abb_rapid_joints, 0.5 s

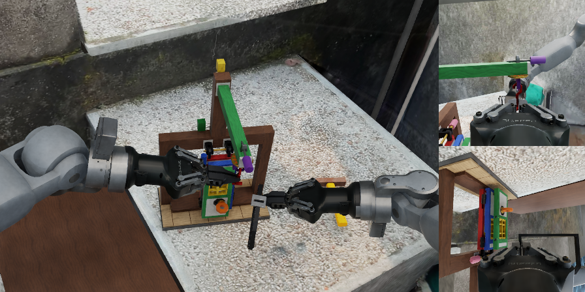R joints -133 -41 64 75 -77 -24 60, 580 -165 160, 23 94 -25, -97 24 1, 5. L joints 150 47 -110 -85 -85 3 43, 532 -101 280, 5 -98 -19, -100 -4 -6, 4. Camera 2 3 869, 71 -10 -69, -7 -100 7
T_ROB_R: MoveAbsJ [-133.1,-41.0,64.2,75.2,-77.3,-24.2,59.9], vmax, fine, tool0;
T_ROB_R: g_MoveTo 4.8;
T_ROB_L: MoveAbsJ [150.1,47.3,-110.2,-85.3,-85.3,2.8,43.1], vmax, fine, tool0;
T_ROB_L: g_MoveTo 4.5;

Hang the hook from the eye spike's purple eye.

T_ROB_R: MoveAbsJ [-133.9,-42.2,64.9,73.6,-76.8,-24.4,61.9], vmax, fine, tool0;
T_ROB_R: g_MoveTo 0.0;
T_ROB_L: MoveAbsJ [150.2,47.8,-110.2,-84.7,-87.1,5.0,43.7], vmax, fine, tool0;
T_ROB_L: g_MoveTo 0.0;
